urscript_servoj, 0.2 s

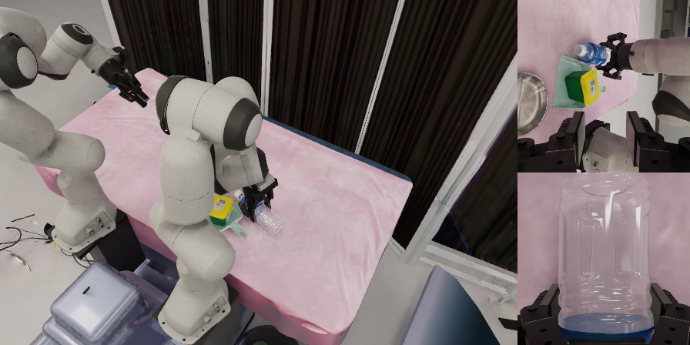R joints -10 6 17 -159 -44 152 106, 330 -226 34, -6 -30 -95, -98 20 0, 58. L joints 25 -25 11 -151 -44 88 0, 314 249 322, 5 -86 -50, 3 -50 86, 30. Camera -312 -667 1160, 53 37 -76, 58 -82 0
servoj([-0.1714, 0.1116, 0.3017, -2.7820, -0.7713, 2.6602, 1.8416]) # right
rq_move(81) # right
servoj([0.4295, -0.4365, 0.1946, -2.6326, -0.7627, 1.5407, -0.0057]) # left
rq_move(164) # left

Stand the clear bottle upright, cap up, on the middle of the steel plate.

servoj([-0.1686, -0.0022, 0.3319, -2.8154, -0.6123, 2.6162, 1.7094]) # right
rq_move(201) # right
rq_move(166) # left
